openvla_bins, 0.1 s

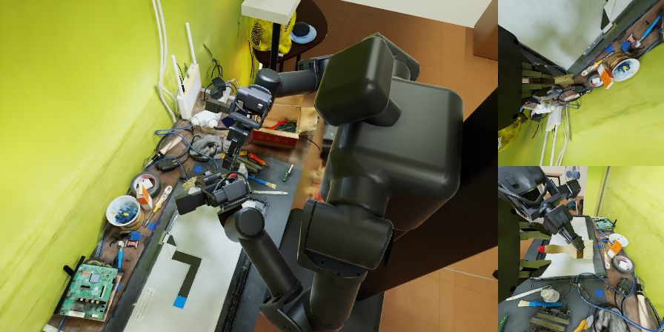R -60 -11 918, -34 85 39, 25 -32 91, 44. L -151 49 953, -47 -12 88, -23 -94 -26, 12. Camera 1009, 0 -52 -85

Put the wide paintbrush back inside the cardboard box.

126 132 130 128 128 128 108 128 128 128 128 128 128 0
